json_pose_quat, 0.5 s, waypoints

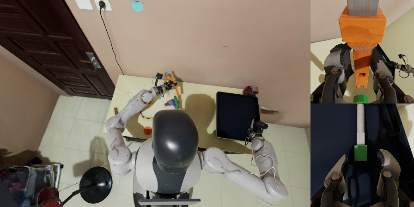R 208 -720 55, 57 -32 -76, -47 -88 3, 44. L 556 -91 229, 43 -90 0, -62 -30 73, 27. Camera 26 56 1227, 34 1 -94, -1 -100 -1
{"right": {"position": [0.208, -0.720, 0.055], "rotation": [0.096, 0.911, -0.223, 0.335], "gripper": 0.044}, "left": {"position": [0.556, -0.091, 0.229], "rotation": [0.582, 0.700, -0.111, 0.399], "gripper": 0.027}}

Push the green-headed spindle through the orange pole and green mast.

{"right": {"position": [0.212, -0.720, 0.050], "rotation": [0.094, 0.912, -0.219, 0.335], "gripper": 0.000}, "left": {"rotation": [0.582, 0.701, -0.111, 0.398], "gripper": 0.000}}
